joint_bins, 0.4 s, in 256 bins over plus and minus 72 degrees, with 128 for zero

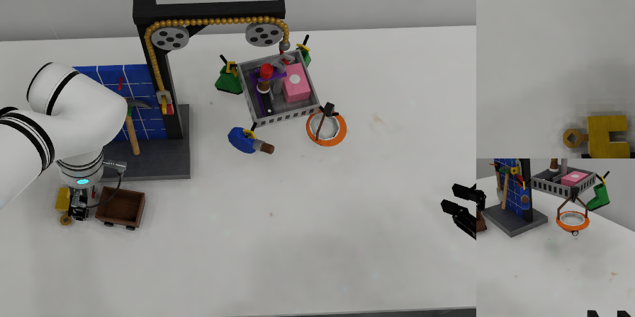R joints 18 55 11 88 45 33 -170, 307 -241 143, 56 59 -58, 73 -68 0, 21. L joints -56 -105 -46 -34 -55 67 68, 381 271 17, 3 21 -98, 99 -16 -1, 34. Camera 102 53 794, 39 -2 -92, -6 -100 0

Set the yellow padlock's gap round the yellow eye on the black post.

130 139 124 125 131 134 143 115 131 140 124 103 127 142 113 95
